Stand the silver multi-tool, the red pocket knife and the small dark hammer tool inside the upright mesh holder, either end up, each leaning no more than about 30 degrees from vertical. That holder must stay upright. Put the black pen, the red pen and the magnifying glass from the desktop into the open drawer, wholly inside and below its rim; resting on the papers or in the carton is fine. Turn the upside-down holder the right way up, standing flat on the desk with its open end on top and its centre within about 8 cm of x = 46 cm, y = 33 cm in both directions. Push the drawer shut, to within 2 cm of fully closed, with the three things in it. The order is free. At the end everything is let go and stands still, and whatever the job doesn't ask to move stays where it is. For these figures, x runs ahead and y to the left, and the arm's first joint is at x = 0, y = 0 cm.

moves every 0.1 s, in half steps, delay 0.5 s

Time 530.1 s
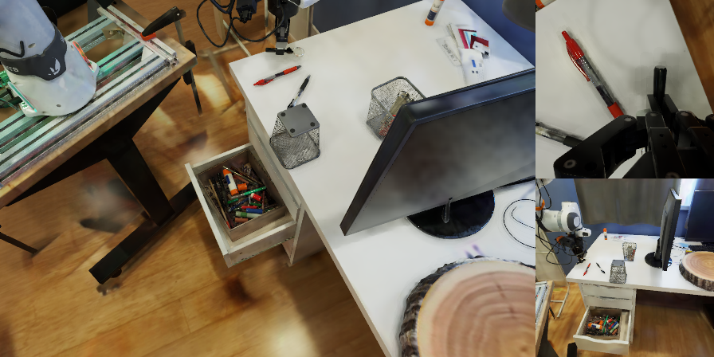C563 R509660428497600498504502600009e447505396

R404476454502510497491
R421476460502510497491
R418476458502508497491
R417476455500508496491
R408478451500508496491
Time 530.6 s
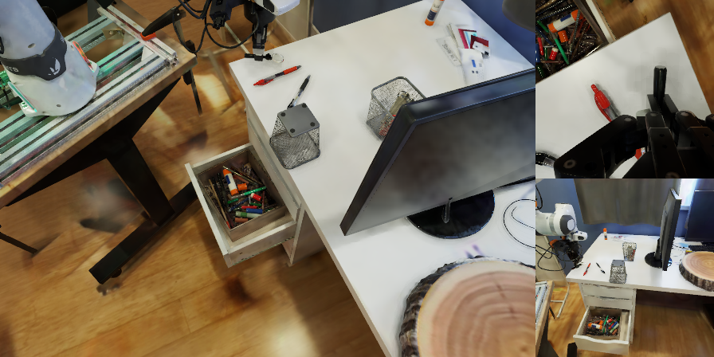C563 R496660422496600498505502600009e442500395

R427478461500508496491
R430482458500508496491
R430488454500508496491
R432492455502508497491
R433500446502508497491
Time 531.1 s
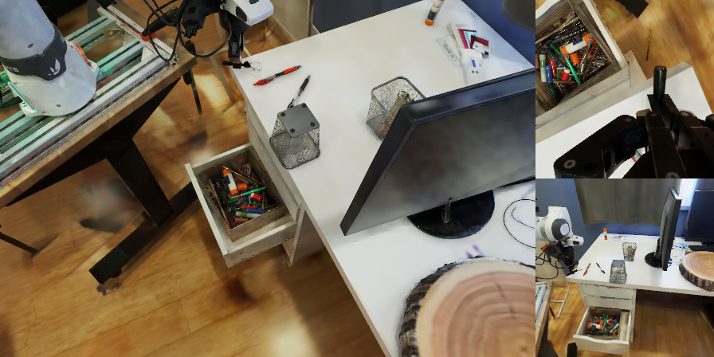C563 R482661415495600498507502600009e438496393

R437508439503508495491
R450506447502506494491
R461520442503504495491
R471532441
R478530448
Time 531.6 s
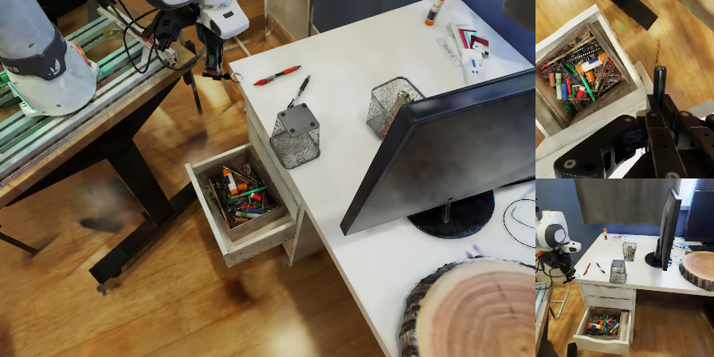C563 R470662407494600498508503600009e436495392

R490540441
R499548438502502497491
R509548437
R520556435
R529560435503502495491
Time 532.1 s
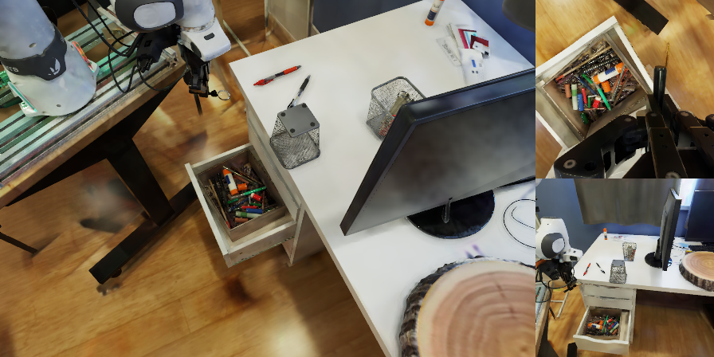C563 R463666396495600498511502599009e439497390

R535564432505502496491
R529550450505502496491
R529552450505502496491
R533554452503502495491
R536560447504502493491
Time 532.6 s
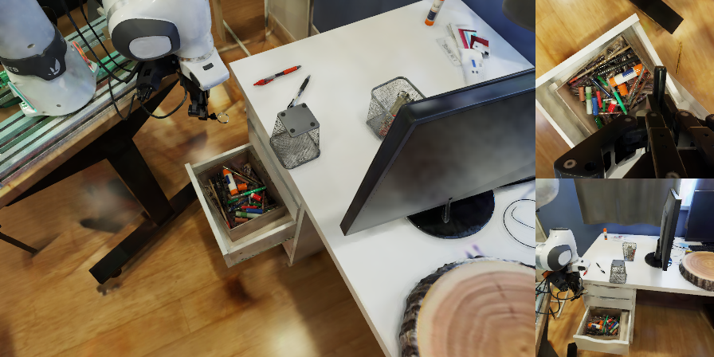C563 R463675384496600498512503599009e449505388

R530548460505502496491
R528554459505502496491
R530560460506502494491
R534568458506502494491
R534580460506502494491
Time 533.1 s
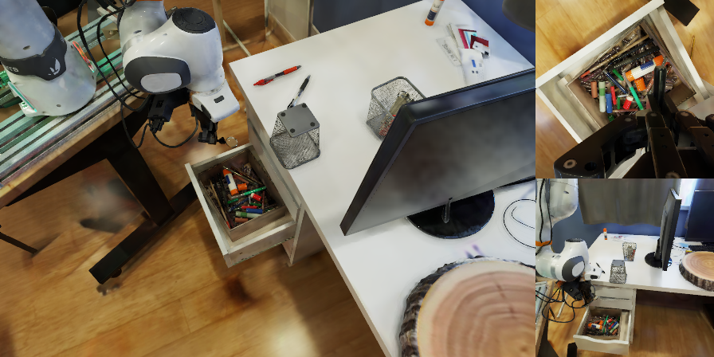C563 R468685373496600498512503599009e458516380

R534588465506502494491
R533588471507502493491
R530592479507502493491
R530596483507502493491
R529596488507504493492
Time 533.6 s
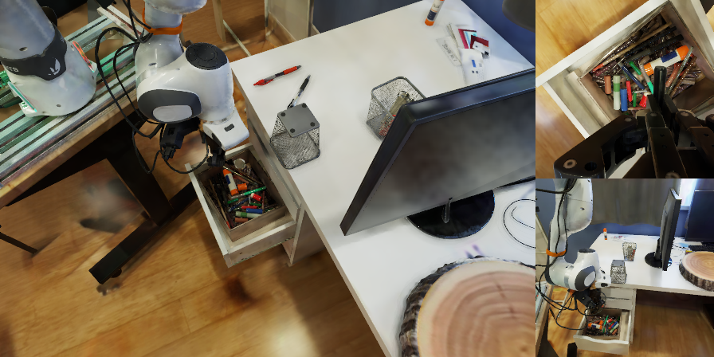C563 R472695363496600497512503599009e464528373

R529598492506504494491
R527600495506504494491
R524602499506504494491
R519576503506504494491
R517570503506506494491
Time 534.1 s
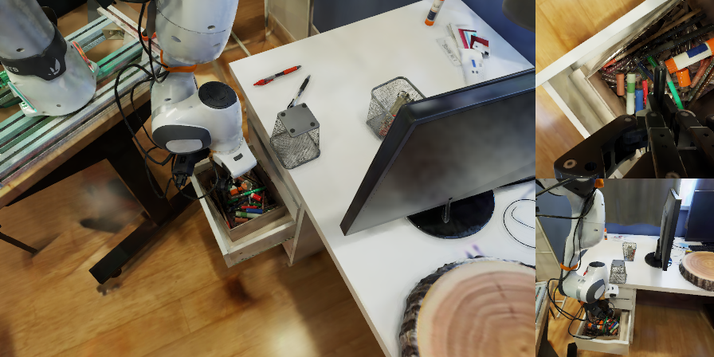C563 R476711355497600497512503599009e468544367

R516562505506506494491
R516558508506506494491
R515552510505506496491
R514546509505506496491
R514536509505506496491
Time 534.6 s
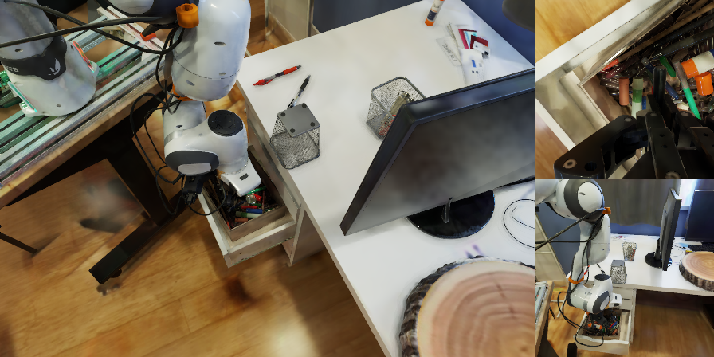C563 R478728353497600498511503599009e469560363

R512530507505508496491
R510524506504508498492
R509520508504508498491
R509518508504506498491
R506518509504506498491
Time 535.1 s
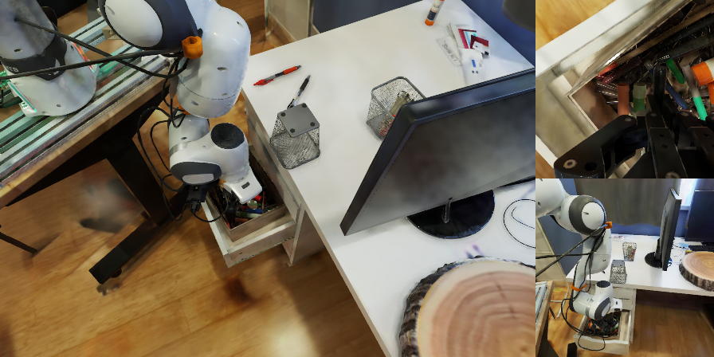C563 R479738353498600498510502599009e469570362

R506514509506506499491
R506508509506508499491
R506502509506508499491
R506498506506508499491
R505496508504508500491
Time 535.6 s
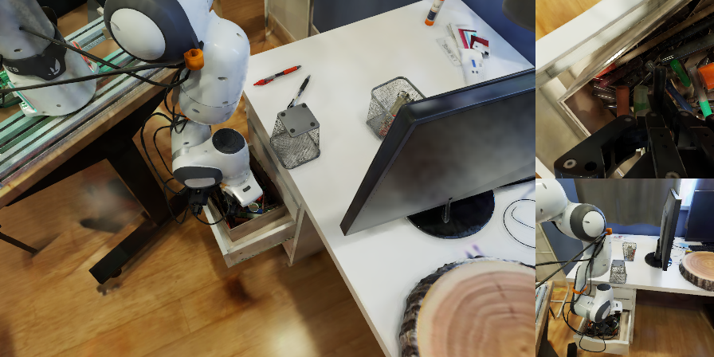C563 R480743353499600498510502599009e468575362

R505496508504506500491
R504496509504506500491
R504496509504506498491
R504496509504508498491
R504496509504508498491
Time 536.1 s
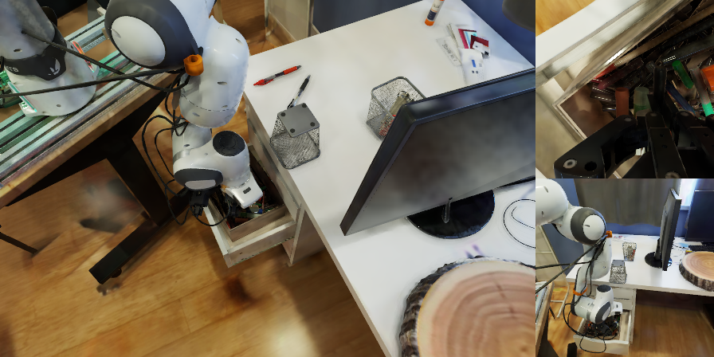C563 R480745353499600498511502599009e468577362

R504496509504508498491
R505496510504506498491
R505494510504506498491
R504494509504506498491
R503494507504506498491
R504494505504504498491
R504494505504504498491
R503494507504504498515
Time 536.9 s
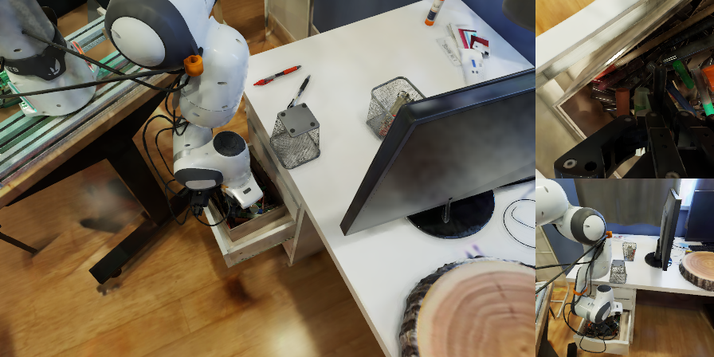C563 R480745353499600498511502599009e468577362

R503494507504504498515
R503492507504504498515
R503490507504504498507
R501476506504504498500
R501464506504506498500
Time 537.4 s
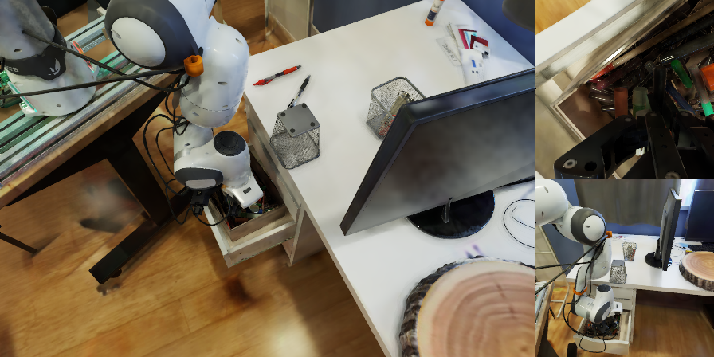C563 R480745353499600498512502599009e468577362

R500420504504506498500
R498378503503506499500
R492338505
R488314504503502502500
R482348505
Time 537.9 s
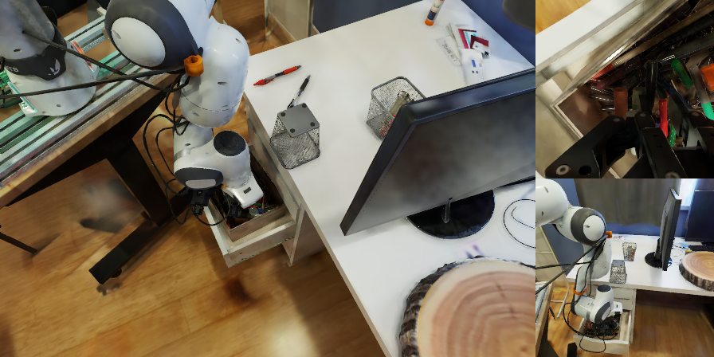C563 R480745353499600498511502599024e468576362

R474344512503500502500
R468342517502496504500
R464330527502490504500
R469362523502492504500
R468354532502490504500
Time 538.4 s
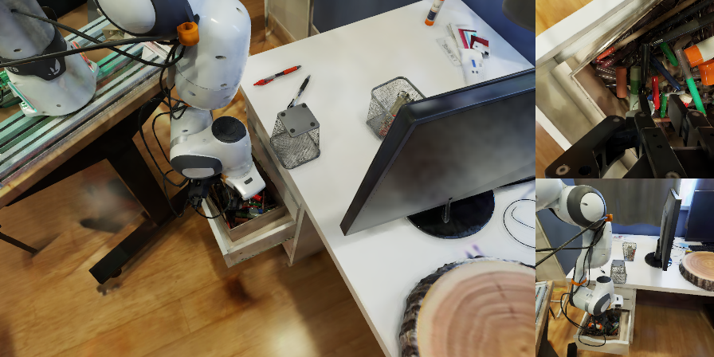C563 R483729353501600499512501599025e469561362

R468348544501484503500
R466334554501478503500
R470364545500482504500
R468358546500482504500
R469352549500478504500
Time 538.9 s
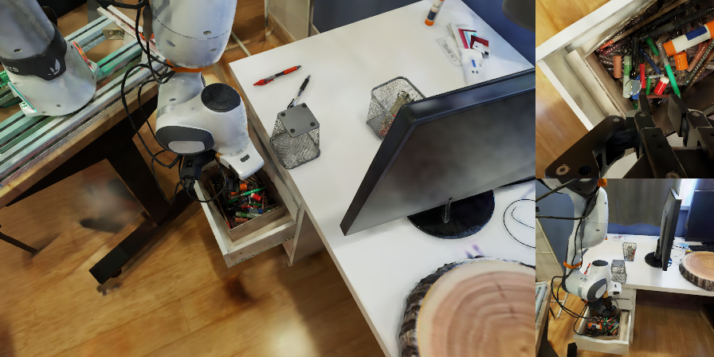C563 R481706356501600500508500600025e466538363

R475346558501476503500
R482340569502474501500
R494346577500474500500
R503354578500474500500
R516372579498476499500
